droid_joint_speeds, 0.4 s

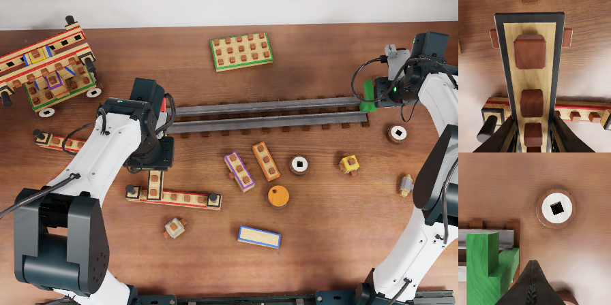R joints -15 122 92 -37 -6 -16, 483 -356 73, 39 1 -92, 5 -100 1, 0. L joints -10 102 71 -59 0 -8, 310 193 90, 0 0 -100, -5 -100 0, 31. Camera 31 29 898, 35 0 -94, -3 -100 -1

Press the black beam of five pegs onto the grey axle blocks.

[0.07, -0.04, -0.06, 0.03, 0.02, 0.06, 1.00, 0.00, 0.00, 0.00, 0.00, 0.00, 0.00, 1.00]
